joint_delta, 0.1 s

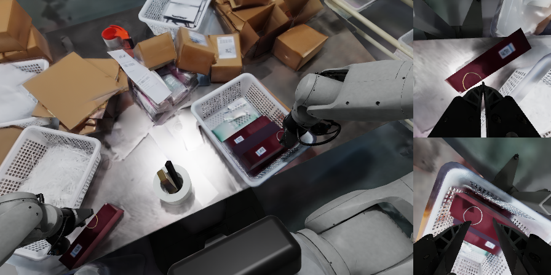R joints -101 43 69 -126 -93 -38 -17, 257 -353 151, 0 0 -100, -65 76 0, 49. L joints 117 32 -79 -118 45 -37 -21, 281 361 99, 0 0 -100, 3 100 0, 1. Camera 117 6 808, 36 -16 -92, -41 -91 0

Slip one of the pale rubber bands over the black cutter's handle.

R500500500500500500500501 L557548407533408490472499
